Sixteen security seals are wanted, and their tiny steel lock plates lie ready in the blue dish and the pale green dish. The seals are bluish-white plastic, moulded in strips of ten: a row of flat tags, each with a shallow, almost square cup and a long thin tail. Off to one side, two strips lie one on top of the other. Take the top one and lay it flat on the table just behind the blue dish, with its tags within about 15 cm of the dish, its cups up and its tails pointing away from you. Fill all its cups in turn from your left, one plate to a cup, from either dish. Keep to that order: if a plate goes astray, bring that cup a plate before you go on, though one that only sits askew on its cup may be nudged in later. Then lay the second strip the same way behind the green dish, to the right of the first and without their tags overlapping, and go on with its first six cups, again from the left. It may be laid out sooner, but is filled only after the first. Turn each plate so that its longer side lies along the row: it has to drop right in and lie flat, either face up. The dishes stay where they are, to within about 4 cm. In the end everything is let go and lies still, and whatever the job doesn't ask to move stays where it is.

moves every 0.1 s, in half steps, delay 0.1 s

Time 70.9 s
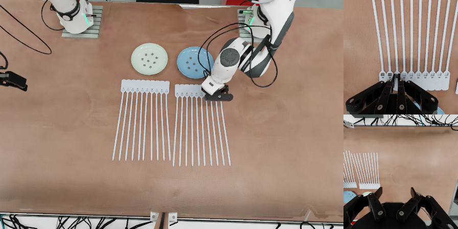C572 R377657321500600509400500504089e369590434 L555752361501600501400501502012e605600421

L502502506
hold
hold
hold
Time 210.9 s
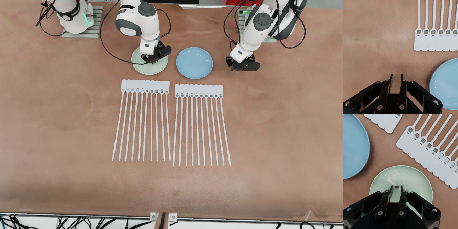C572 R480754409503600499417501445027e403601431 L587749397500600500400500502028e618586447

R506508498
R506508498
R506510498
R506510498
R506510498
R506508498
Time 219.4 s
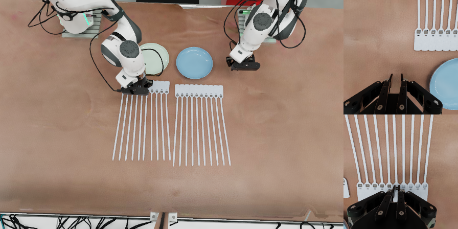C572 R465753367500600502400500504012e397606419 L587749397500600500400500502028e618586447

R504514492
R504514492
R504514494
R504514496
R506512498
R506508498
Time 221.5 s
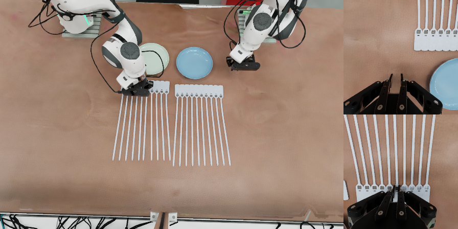C572 R465755366500600502400500504012e398607418 L587749397500600500400500502028e618586447

R500500500500500500516
R500498500500500500516
hold
R496488502
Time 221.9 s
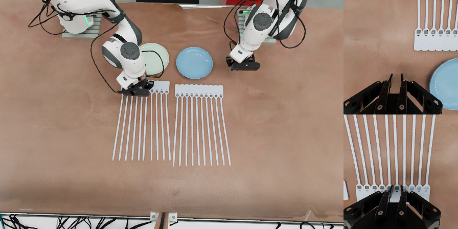C572 R465755366500600502400500504028e398607418 L587749397500600500400500502028e618586447

R492476502
R470472506
R450470511
R442472515
R438476521
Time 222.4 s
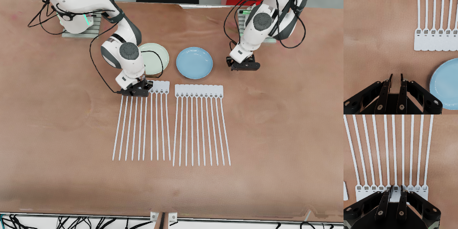C572 R463754365500600502400500504028e397607418 L587749397500600500400500502028e618586447

R450480523
R462484522
R476484520
R484484518
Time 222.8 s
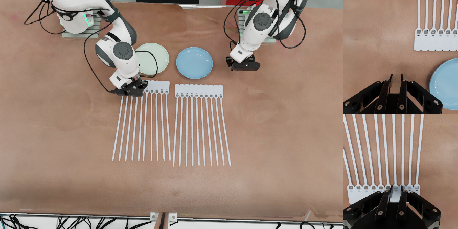C572 R457754366498600502400498504028e395605419 L587749397500600500400500502028e618586447

R488484514
R490482512498498494500
R490482512498498494500
R488484512
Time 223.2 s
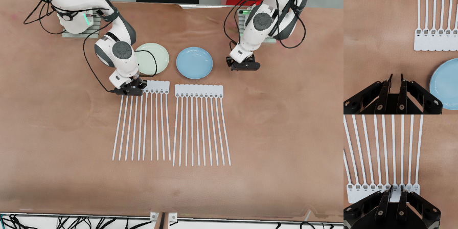C572 R457753366499600502400499504028e395604420 L587749397500600500400500502028e618586447

R490488510
R494492508
R500498504
R504502500
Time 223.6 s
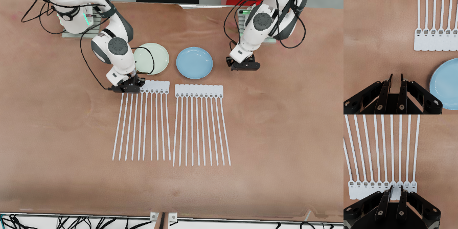C572 R455751368500600501400500503028e393602422 L587749397500600500400500502028e618586447

R504504498
R504506496
R504506496
R504506496
R504506496
R504506496
R504506496
R504506496
R504506496
R504506496
R504504496
R504504496
R502502496
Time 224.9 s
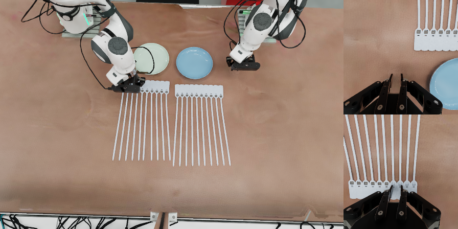C572 R455751368501600501400501503028e393602422 L587749397500600500400500502028e618586447

hold
hold
hold
hold
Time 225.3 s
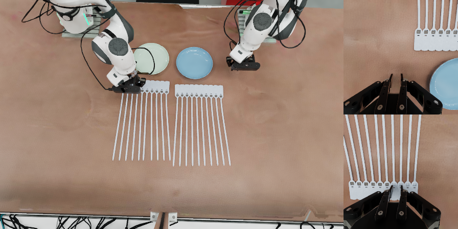C572 R456752368501600502400501503028e393602421 L587749397500600500400500502028e618586447

R500486502500500500513
R502472504500500500513
R530442522500500502512
R558416543
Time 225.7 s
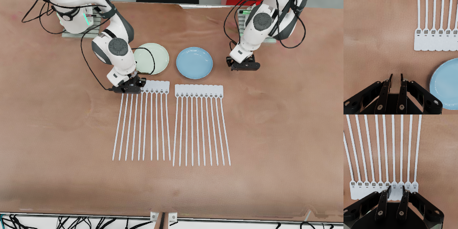C572 R457751367501600501400501503040e393602422 L587749397500600500400500502028e618586447

R599420573
R627436595
R643460609
R649478612498502504500
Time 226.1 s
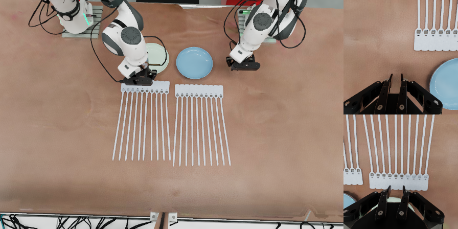C572 R472743376502600502400502502040e396601426 L587749397500600500400500502028e618586447

R649492604
R651502594498502506500
R649508585496502506500
R647512575496502506500
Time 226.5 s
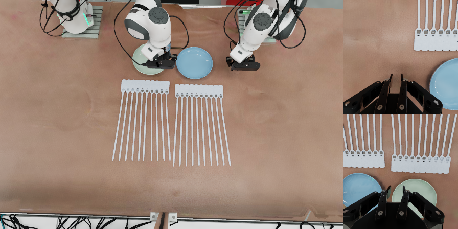C572 R496739394503600502400503501040e405603430 L587749397500600500400500502028e618586447

R621514557496502506500
R596516541496502506500
R564516521494502506500
R544514508494504506500
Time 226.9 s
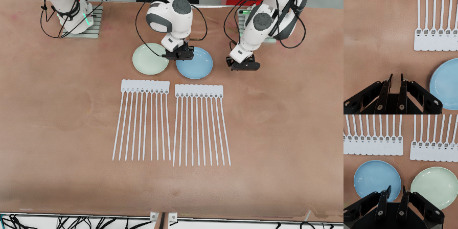C572 R514741406502600504400502500040e415610431 L587749397500600500400500502028e618586447

R526512500492504506500
R514512496492504504500
R506508494492502504500
R502504492492502504500
